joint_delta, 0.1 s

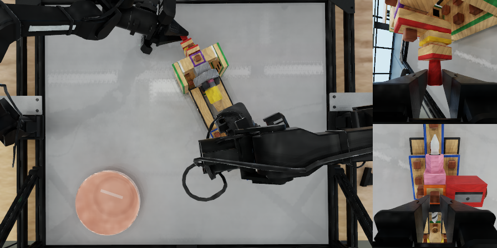R joints 8 102 86 -73 0 73, -44 -128 142, 0 0 -100, -41 91 0, 13. L joints 42 123 66 19 43 -78, 238 5 81, -14 -89 -44, -20 46 -87, 18. Camera -5 -6 716, 1 1 -100, -1 -100 -1

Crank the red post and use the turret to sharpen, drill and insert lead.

R512497496498495514487 L500500500500500500482
